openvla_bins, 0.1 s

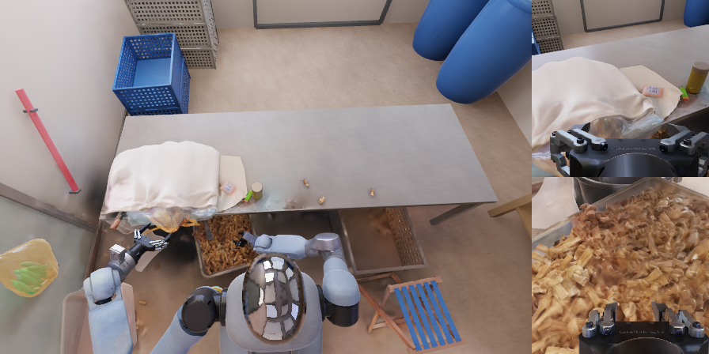R -184 370 1525, -59 6 81, 46 -80 40, 48. L -438 213 1048, 29 -44 85, 93 32 -15, 103. Camera 1273, 0 -45 -89

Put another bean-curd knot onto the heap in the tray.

137 121 115 129 128 130 121 128 128 128 128 128 128 255
